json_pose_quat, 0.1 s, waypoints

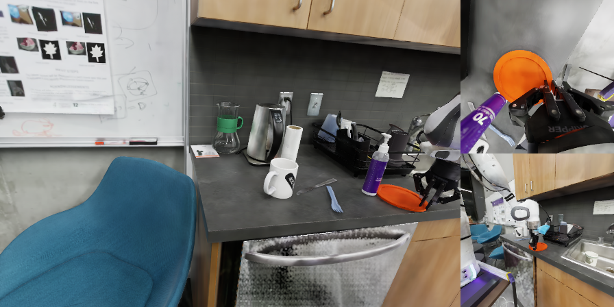R 282 -334 18, 10 0 -100, -100 -2 -10, 14. Camera 105 572 410, 75 -54 -38, -55 -83 8
{"arm": {"position": [0.282, -0.334, 0.018], "rotation": [0.034, -0.715, 0.698, -0.034], "gripper": 0.014}}

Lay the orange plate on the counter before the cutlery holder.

{"arm": {"position": [0.284, -0.333, 0.019], "rotation": [0.032, -0.709, 0.704, -0.033], "gripper": 0.000}}
